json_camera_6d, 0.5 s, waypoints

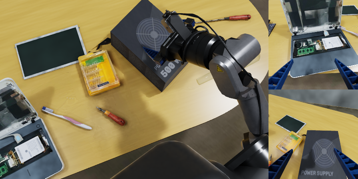R 69 -158 984, -61 -31 72, 62 -76 20, 101. L -388 304 973, -27 -57 78, 94 -32 10, 101. Camera 1128, 0 -28 -96
{"right": {"position": [0.069, -0.158, 0.984], "rotation": [-0.485, -0.574, -0.660, 0.622, -0.756, 0.201], "gripper": 0.101}, "left": {"position": [-0.388, 0.304, 0.973], "rotation": [-0.188, -0.761, -0.621, 0.944, -0.315, 0.101], "gripper": 0.101}}

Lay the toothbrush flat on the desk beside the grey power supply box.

{"right": {"position": [0.012, -0.108, 0.997], "rotation": [-0.538, -0.568, -0.623, 0.579, -0.786, 0.217], "gripper": 0.086}, "left": {"position": [-0.388, 0.304, 0.973], "rotation": [-0.188, -0.761, -0.621, 0.944, -0.315, 0.101], "gripper": 0.101}}
